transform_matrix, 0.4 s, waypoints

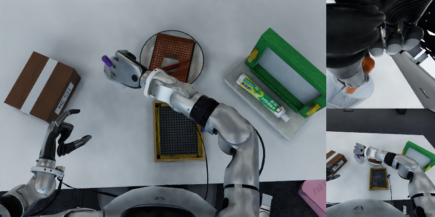R 383 102 115, 49 13 -86, -13 -97 -22, 16, tips 8 -78 134, 6 -107 134, 13 -74 87, 27 -78 83, 40 -81 75. L 224 196 125, 45 -85 -26, 89 44 11, 57, tips -9 61 136, -10 133 133, 5 79 82, 19 82 79, 34 82 75. Camera 61 -6 947, 25 1 -97, 4 -100 0
right matrix: 0.860 -0.133 0.492 0.383 -0.224 -0.966 0.130 0.102 0.458 -0.222 -0.861 0.115; gripper: 0.016; thumb: 0.008 -0.078 0.134; index: 0.006 -0.107 0.134; middle: 0.013 -0.074 0.087; ring: 0.027 -0.078 0.083; little: 0.040 -0.081 0.075
left matrix: -0.021 0.891 0.454 0.224 0.283 0.441 -0.852 0.196 -0.959 0.110 -0.262 0.125; gripper: 0.057; thumb: -0.009 0.061 0.136; index: -0.010 0.133 0.133; middle: 0.005 0.079 0.082; ring: 0.019 0.082 0.079; little: 0.034 0.082 0.075

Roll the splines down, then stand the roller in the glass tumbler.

right matrix: 0.862 -0.130 0.491 0.382 -0.212 -0.971 0.115 0.102 0.461 -0.203 -0.864 0.112; gripper: 0.000
left matrix: -0.022 0.889 0.458 0.224 0.285 0.445 -0.849 0.196 -0.958 0.112 -0.263 0.125; gripper: 0.060; thumb: -0.009 0.062 0.136; index: -0.010 0.132 0.133
